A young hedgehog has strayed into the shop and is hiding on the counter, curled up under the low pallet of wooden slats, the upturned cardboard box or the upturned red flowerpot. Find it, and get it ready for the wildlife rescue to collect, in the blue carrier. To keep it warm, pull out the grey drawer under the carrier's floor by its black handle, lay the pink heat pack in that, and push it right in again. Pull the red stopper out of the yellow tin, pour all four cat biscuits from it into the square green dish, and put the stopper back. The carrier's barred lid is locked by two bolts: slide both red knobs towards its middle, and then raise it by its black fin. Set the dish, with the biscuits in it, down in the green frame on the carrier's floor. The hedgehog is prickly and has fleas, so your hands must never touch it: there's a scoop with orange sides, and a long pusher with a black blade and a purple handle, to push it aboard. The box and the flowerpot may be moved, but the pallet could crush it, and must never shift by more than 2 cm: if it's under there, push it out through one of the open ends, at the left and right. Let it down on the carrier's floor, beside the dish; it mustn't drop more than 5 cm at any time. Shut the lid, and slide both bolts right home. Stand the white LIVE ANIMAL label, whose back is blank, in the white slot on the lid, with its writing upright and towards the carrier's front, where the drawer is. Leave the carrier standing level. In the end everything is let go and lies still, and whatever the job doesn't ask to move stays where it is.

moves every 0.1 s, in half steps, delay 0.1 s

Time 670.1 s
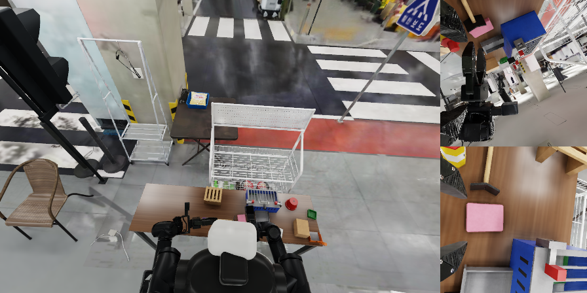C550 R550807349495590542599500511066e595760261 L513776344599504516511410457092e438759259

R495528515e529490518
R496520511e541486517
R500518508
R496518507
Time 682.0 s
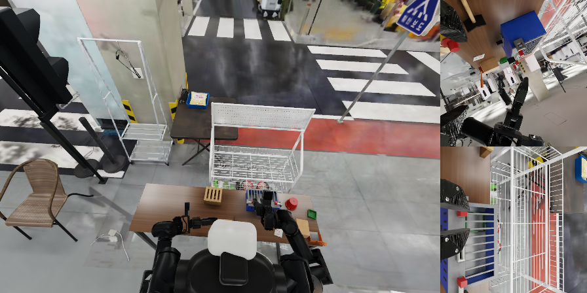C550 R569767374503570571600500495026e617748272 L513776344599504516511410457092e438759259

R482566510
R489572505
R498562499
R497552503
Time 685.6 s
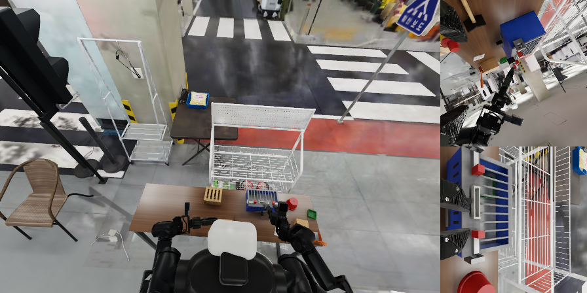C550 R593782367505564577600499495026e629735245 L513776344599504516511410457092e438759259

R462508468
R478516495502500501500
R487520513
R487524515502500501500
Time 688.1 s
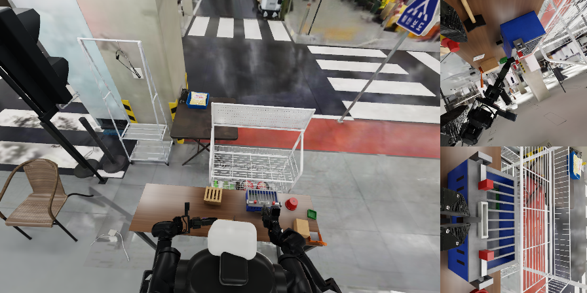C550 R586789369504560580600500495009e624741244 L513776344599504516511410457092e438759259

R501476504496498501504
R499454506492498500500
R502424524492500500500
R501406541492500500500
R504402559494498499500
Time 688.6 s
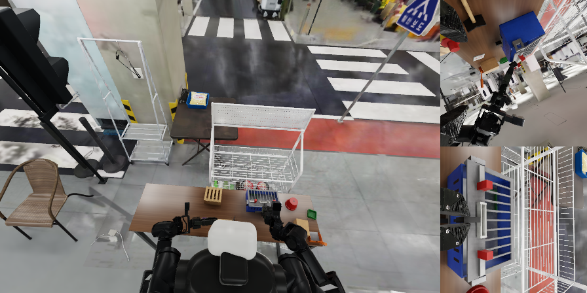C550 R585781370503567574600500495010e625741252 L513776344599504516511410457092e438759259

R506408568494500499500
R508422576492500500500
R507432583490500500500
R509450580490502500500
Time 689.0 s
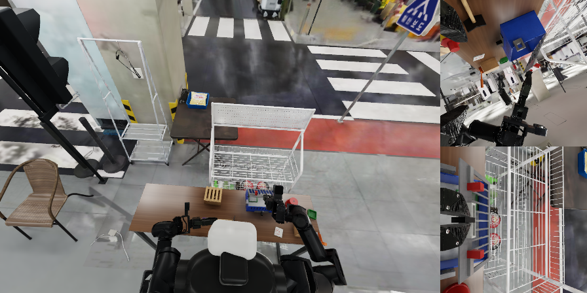C550 R586765382502573569600501496010e628738275 L513776344599504516511410457092e438759259

R508464576491502498500
R508476560493502497500e506454568
R509486562492500500500e503452563
R508490568490500500500
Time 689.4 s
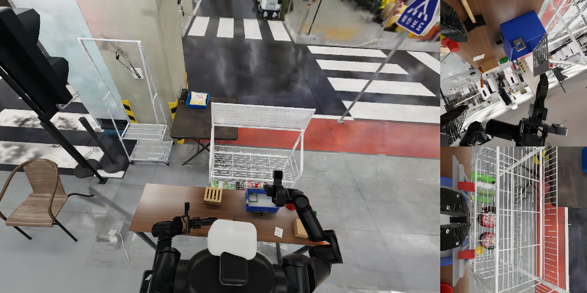C550 R586759396502577564600500496009e627730293 L513776344599504516511410457092e438759259

R509494562492502500500
R509502553493502497500
R507506548494502499500e488466544
R508506541494502499500e490466537
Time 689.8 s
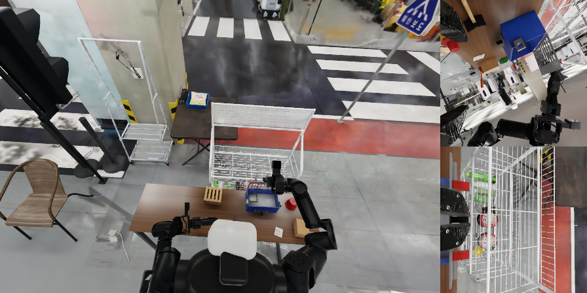C550 R587758409502581559600501496010e623724306 L513776344599504516511410457092e438759259

R508506533494500499500
R506506527
R507506521498502499500
R506506517
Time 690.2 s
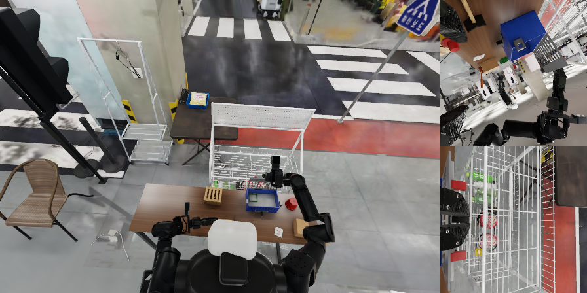C550 R587759413501582557600501497010e621720311 L513776344599504516511410457092e438759259

R508506515498502499500
R508506515
R508506515496502499500
R508506515e495482514
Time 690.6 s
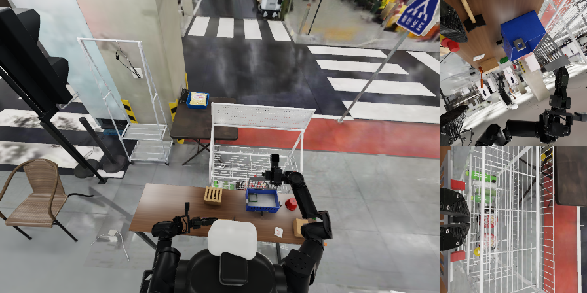C550 R587760416502583556600500496010e619719313 L513776344599504516511410457092e438759259

R506504509498502499519
R507500503500500498519
R504500501500500500516
R504500501500500500506
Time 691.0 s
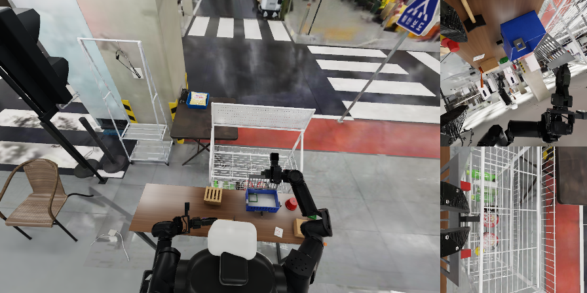C550 R587760418502584555600500496024e619717315 L513776344599504516511410457092e438759259

hold
hold
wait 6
R499480486
R498458474
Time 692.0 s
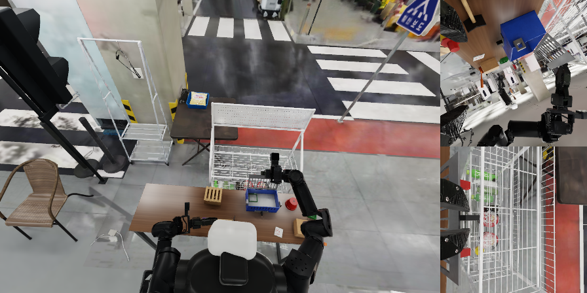C550 R588760417502584554600500496027e620717314 L513776344599504516511410457092e438759259

R485466454507494503533
R472486441511490504533
R453522423514482505526
R439540416518478508510e549538404
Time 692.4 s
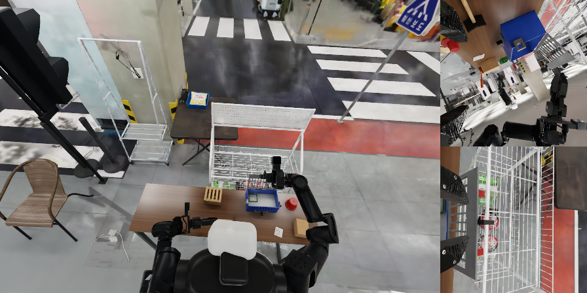C550 R584755408498581559600502501054e625719306 L513776344599504516511410457092e438759259

R437552410518476508500e546534392
R437550408518476506500
R435550409518476506500
R437548408518476508500
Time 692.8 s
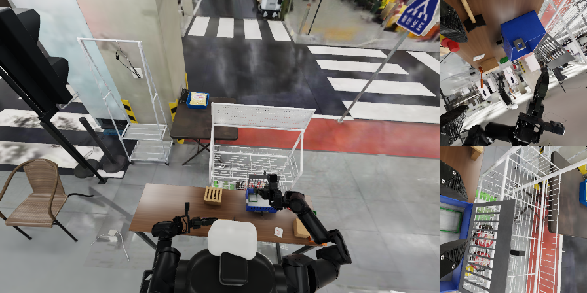C550 R571766390483570569598505519059e634725284 L513776344599504516511410457092e438759259

R434550405516476508500
R436552404516476508500
R436554404516476508500
R438554404514478509500
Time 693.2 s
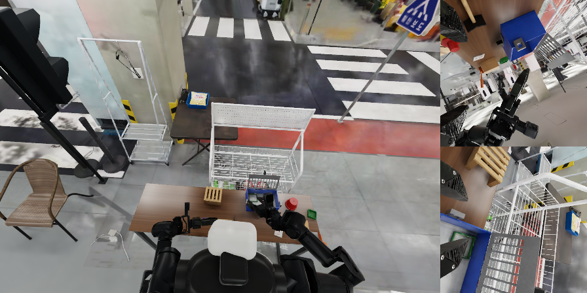C550 R561774375469560574594506535059e638725267 L513776344599504516511410457092e438759259

R436556402514478509500
R438558402514478509500
R437560400512478507500
R440560403514478507500
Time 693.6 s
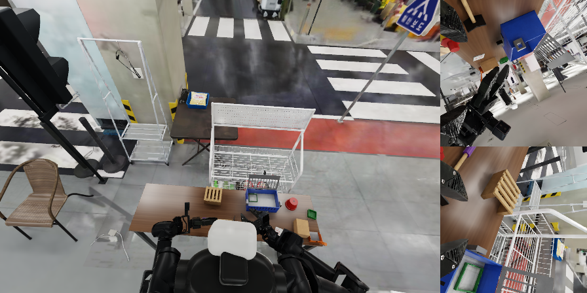C550 R548783358454547575586504550059e638725253 L513776344599504516511410457092e438759259

R441560407514478509500e470528441
R445562406513478509500e462534443
R451566417512482507500
R457570424512484505500
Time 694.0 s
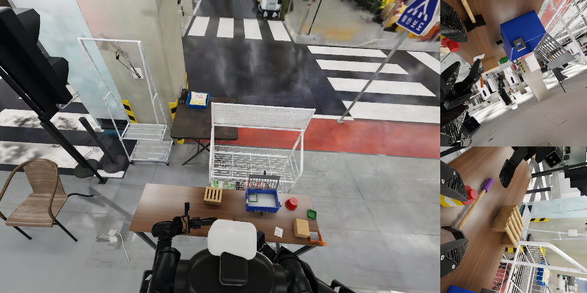C550 R536793340439534571576502565059e633730243 L513776344599504516511410457092e438759259

R471564449507490504500
R488554474502494501500
R499528494
R500510500
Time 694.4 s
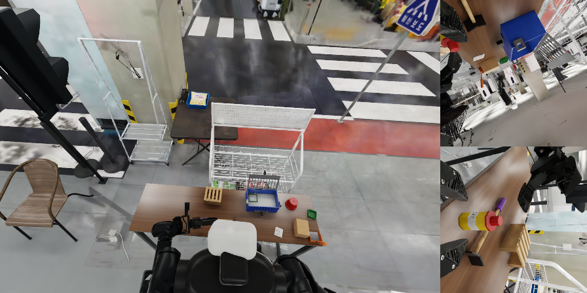C550 R531804331433530568571500570059e626736239 L513776344599504516511410457092e438759259

hold
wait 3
R485506516
R472512529500496500500
R481508523
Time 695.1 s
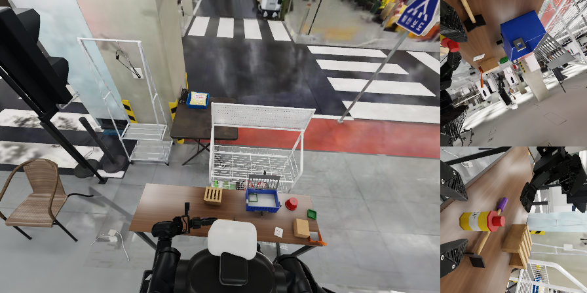C550 R528806333433530568571500571059e624739240 L513776344599504516511410457092e438759259

R485508524
R480512521
R479508524
R486508518
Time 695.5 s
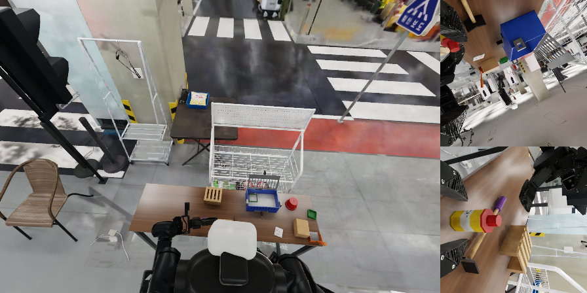C550 R524808338432530567570500571059e620743242 L513776344599504516511410457092e438759259

R490504511
R492504508
R492506508
R490506511
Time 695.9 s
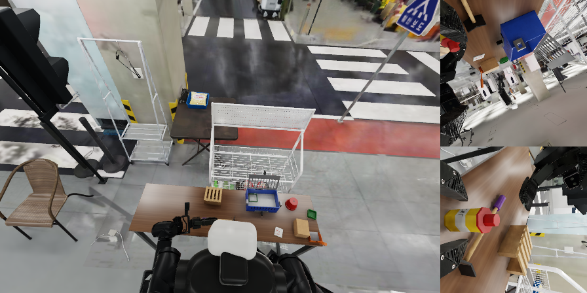C550 R522808340432530567570500571059e618745243 L513776344599504516511410457092e438759259

R490506511
R490504511
R494504508
R497502503500498500460
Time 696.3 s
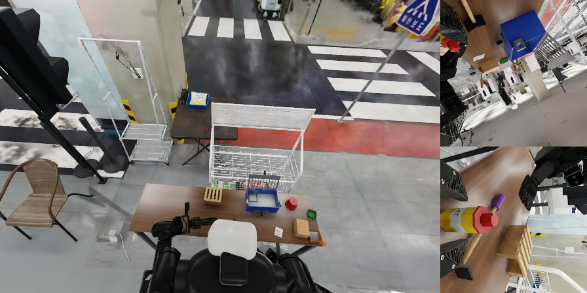C550 R520809342432530567570500571059e617747245 L513776344599504516511410457092e438759259

R500502500500498500460
R500500502500500500460
R502500501500500500465
R502500500500500500464
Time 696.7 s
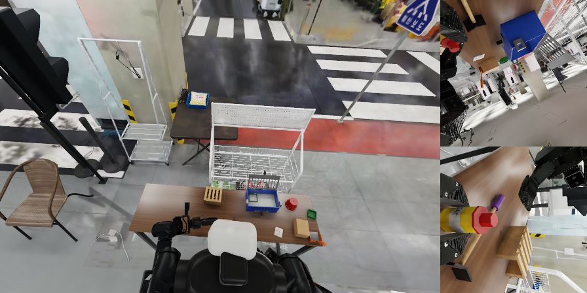C550 R520809342431529566569500572036e616747245 L513776344599504516511410457092e438759259

R502500500500500500464
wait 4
R500478500
R500456500
R514430505500504498490
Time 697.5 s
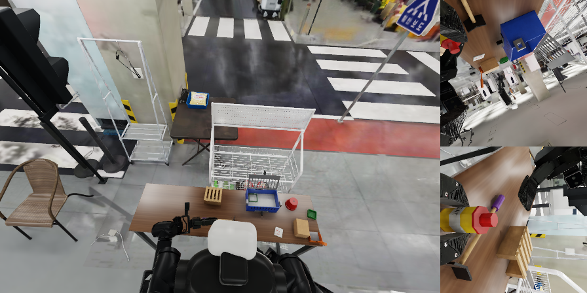C550 R520807342431530566569500572036e618745245 L513776344599504516511410457092e438759259

R530418505497506495490 Le475492500
R562438508492508485490 L516500500506502507460e474492504
R587464510489512480490 L532506496508504515460
R599482511488514476490 L562494500517506521460
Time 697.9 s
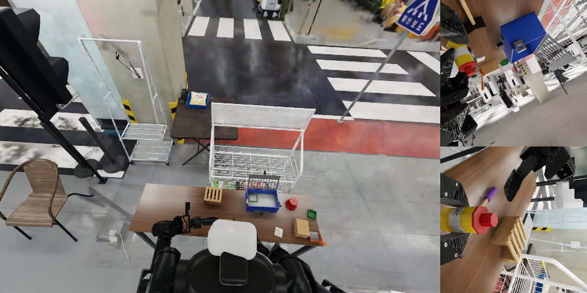C550 R530796343438539568573498568036e629735245 L515777344598508516514412456078e436759259

R599488511488514476490 L579490504523508527466
R599492511488514476490e541434507 L599484503528512532481e511506545
R601492511488514476490e537436510 L608484505531514536489e514504560
R597492512489514478490 L611484500532514538500
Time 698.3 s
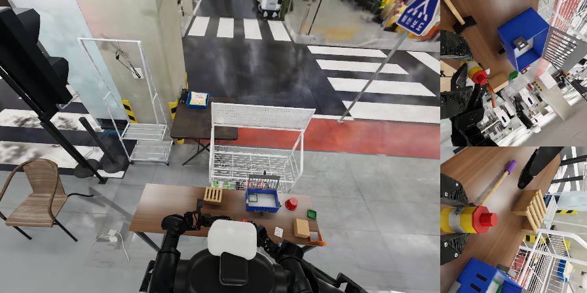C550 R552796345454556569579492560036e639721247 L530778345595528513530425442038e440760265

R592492513489512478490 L613484502534514537500
R568494509492510483490 L603480500530514530500e547500577
R547492507497506486490 L588482500525512527500e543494576
R523498501497502495490 L561488498517508521500
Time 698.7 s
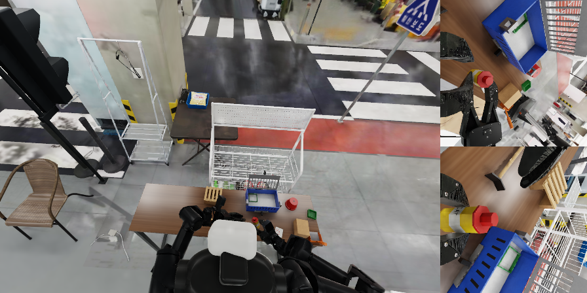C550 R568795346468566568583485554036e645710251 L550777346586549514542448426036e449761278

R507496503 L549488497511508512500
L522496499505504505500
L510498498e493496512
Le487498507
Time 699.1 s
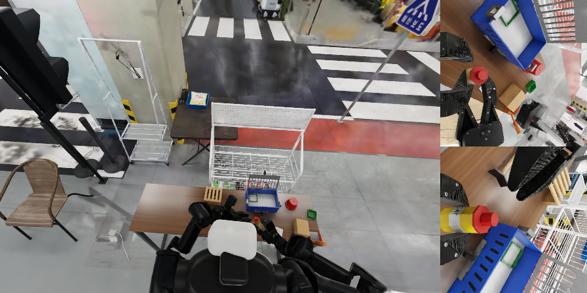C550 R570795347469567567583484554036e646708252 L558775346582555515543457421036e454760285

hold
hold
hold
hold
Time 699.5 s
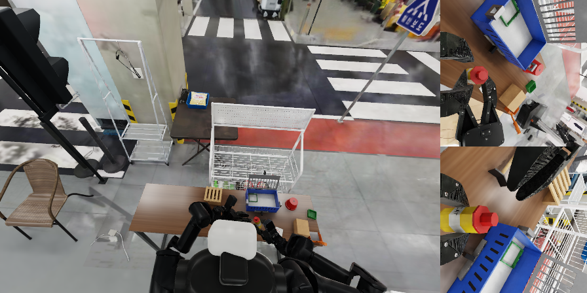C550 R570795347469567567583484554036e646708252 L558776346582555515543457421036e453760286

hold
hold
hold
L515508501
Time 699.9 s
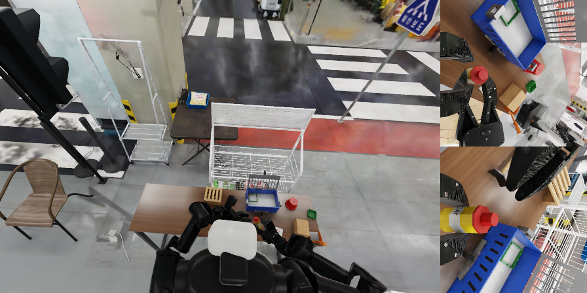C550 R570795347469567567583484554036e646708252 L558776346582555515543457421036e453760286

L529516501
L522512499
L520510499
L520512506500498502500e487492524
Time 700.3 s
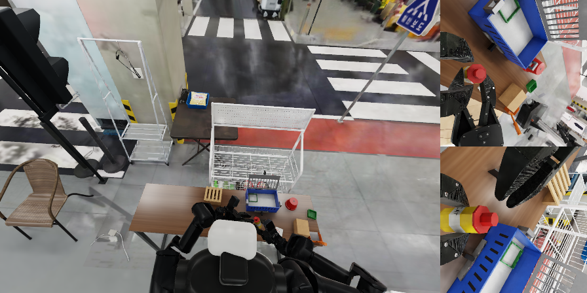C550 R570795347469567567583484554036e646708252 L562778346582555515543457421036e454759287

L521514501e480490529
L513514501
L510508500
L508506500
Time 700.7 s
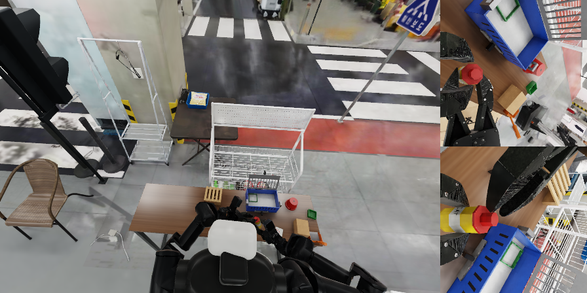C550 R570795347469567567583484554036e646708252 L565780346582555515544457421036e452758290

L511506502e481490523
L515506501e478486528
L509512502
L508506500
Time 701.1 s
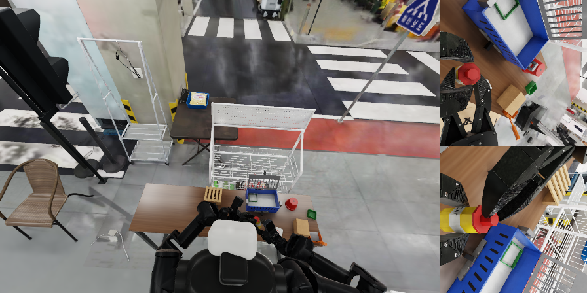C550 R570795347469567567583484554036e646708252 L567781347582555515544457421036e450757293

L504504499500500500464
L502498500500500500464e494496508
L502498500500502500474e494496508
L499502502500500500483
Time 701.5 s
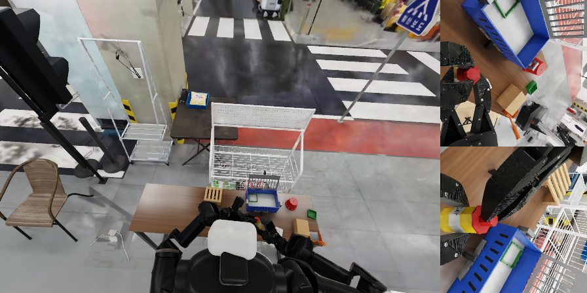C550 R570795347469567567583484554036e646708252 L568782347582555515544457421017e449756294

L500500500500500500483
L500500500500500500483
hold
hold
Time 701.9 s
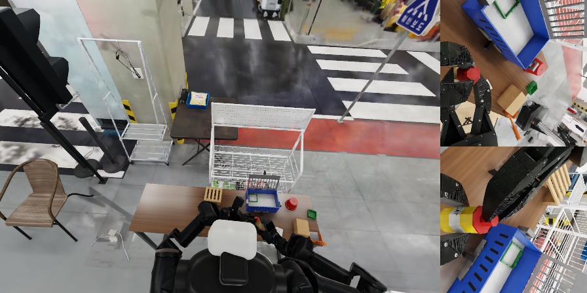C550 R570795347469567567583484554036e646708252 L568782347582556515544457421017e449756295

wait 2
L497490503
L493480506
L489468513
L487464515e484484527
R519484502499502496490 L467460516e461480526
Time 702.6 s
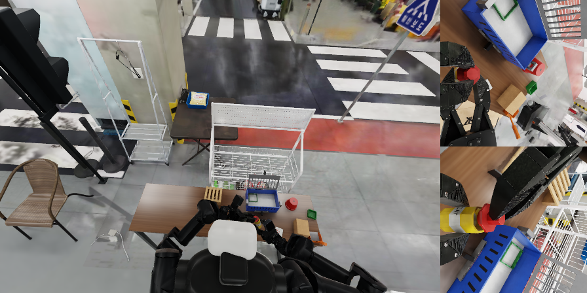C550 R570794347469567567583484554036e646707252 L566778348582556514544457421017e448755296

R536468504499504494490 L442468516
R566468511496504491490 L442480514
R597482510493506489490 L451490510
R617488515494510485490 L475498500e466488502
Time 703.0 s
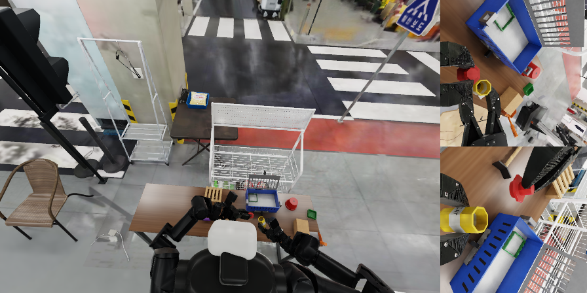C550 R582790348474571565583482553036e646703247 L555773351582556515544458421017e440752299

R621496516492510485490 L491500498e479490505
R619496517492508485490
R623498516492510483490
R621498514492510485490
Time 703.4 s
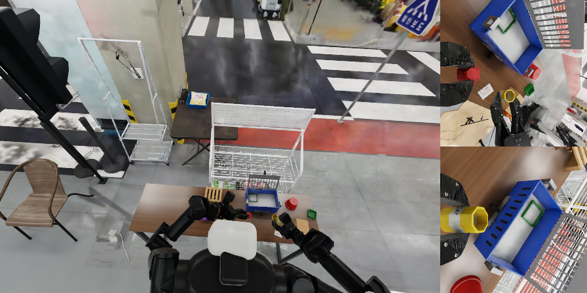C550 R603789350484576562584477550036e644702241 L554773350582556515544457421017e437751299

R619498515492510485490
R621500514492510485490
R619500515492508485490
R620500512492510485490
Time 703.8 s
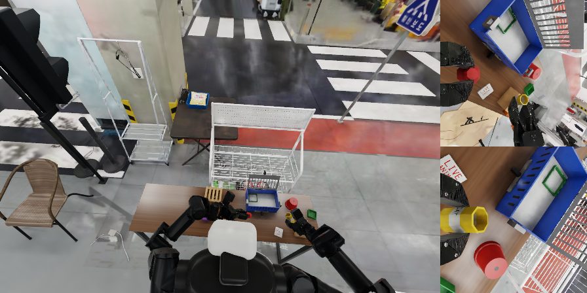C550 R626789353495581559584471546036e645701241 L554773350582556515543457421017e437751299

R620500511492510485490
R620500512492510485490
R620500512490510486490
R620500512490508486490
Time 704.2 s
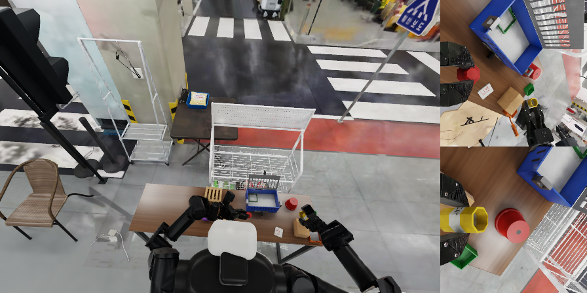C550 R649790355507584554583466543036e646699245 L554773350582556515543457421017e436751299

R621498514492508483490
R620508511492510485490 Le493494506
R615518510492510485490 Le491494506
R596548504491508490490
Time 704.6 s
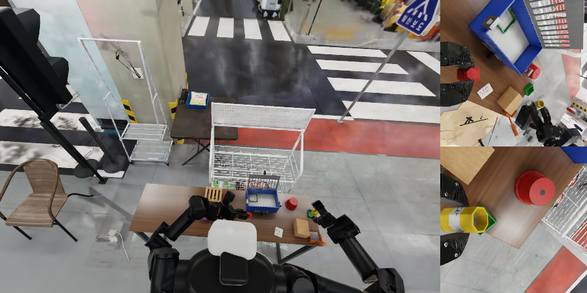C550 R675791358520586547582459540036e648696255 L554773350582556515544457421017e436750300

R573572503494506491490
R546570493495504495490
R530558487495502497490
R514532490
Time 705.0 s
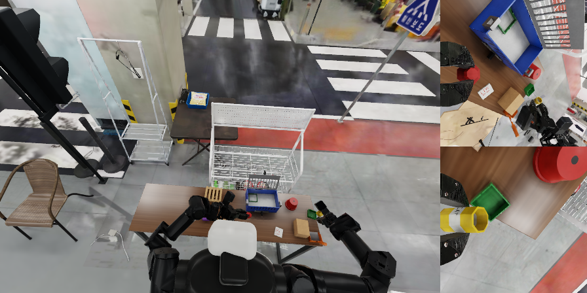C550 R684802360524586545581457540036e649693265 L554773350582556515543457421017e436750300

R508514492
R503504495
R501502498
hold
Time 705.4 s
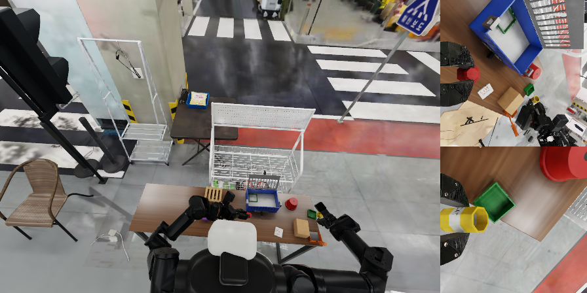C550 R685804359524586544581457540036e649693269 L554773350582555515543457421017e435750300

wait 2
R502502500494498493490
R502502500489494486490
R499502506481488482490
R501504506476484477490
R502502508475484473490
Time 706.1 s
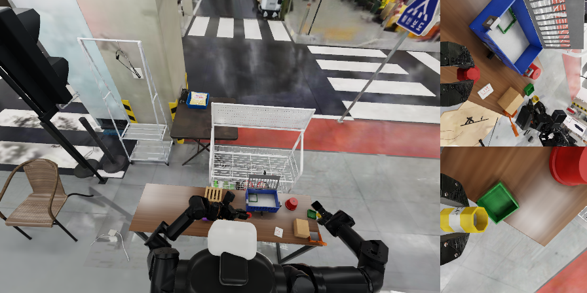C550 R686805360531587537574453549036e648691275 L554773350582556515543457421017e435750300

R502504501475484473490
R501504504477484473490
R503504503477484473490
R499504504477484473490
